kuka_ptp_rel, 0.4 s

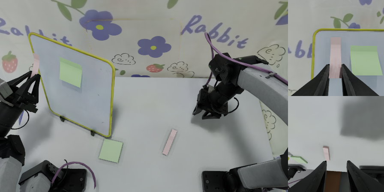R joints 12 97 66 -71 -21 30, 228 -202 96, -27 31 -91, -38 -90 -20, 33. L joints 32 46 16 37 56 -7, 281 323 275, 91 -41 7, -41 -91 2, 19. Camera 48 -5 710, 38 1 -93, 2 -100 -1

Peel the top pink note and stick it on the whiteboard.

R: GRIP(34.2)
L: PTP_REL {A1 -0.81, A2 3.42, A3 0.10, A4 1.76, A5 -1.90, A6 1.03}
L: GRIP(18.2)
